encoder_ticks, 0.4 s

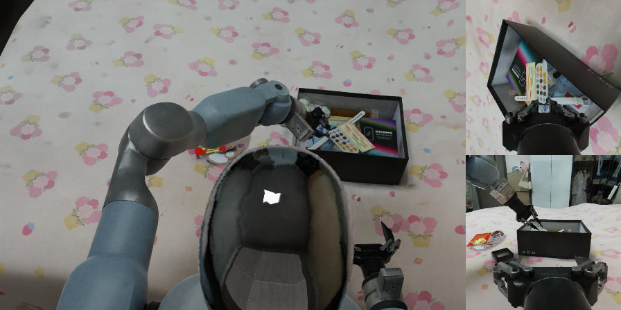R joints -97 79 33 128 9 -15 -3, 418 -209 147, 95 14 -29, 15 -99 0, 104. L joints -27 -88 90 -43 -12 -14 22, 716 -140 103, 39 -55 -74, -43 61 -67, 21. Camera -176 15 1175, 59 7 -81, 12 -99 0
947,2951,2422,3499,2151,1882,2011,104,1736,1051,3070,1556,1912,1884,2297,21

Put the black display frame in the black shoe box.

947,2951,2422,3499,2151,1882,2011,104,1693,1206,2930,1312,1816,2104,2381,41
